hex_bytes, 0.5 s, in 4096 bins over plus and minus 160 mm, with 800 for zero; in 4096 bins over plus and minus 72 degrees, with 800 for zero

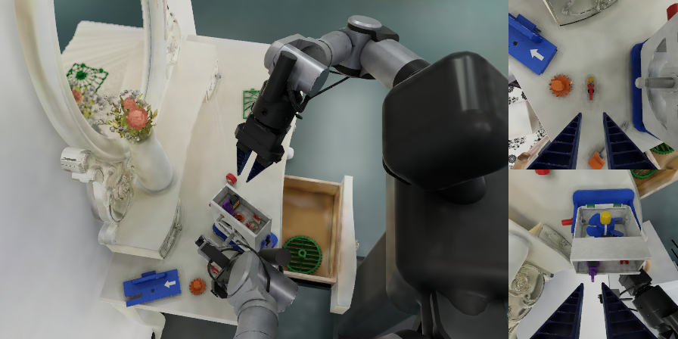R -22 855 469, -33 87 -35, 77 4 -64, 26. L -77 1047 293, -36 87 33, 63 -3 78, 30. Camera 1124, 0 87 49, 100 0 0

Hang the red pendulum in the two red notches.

800800800800800800C107FB7EE8688077F780DB83
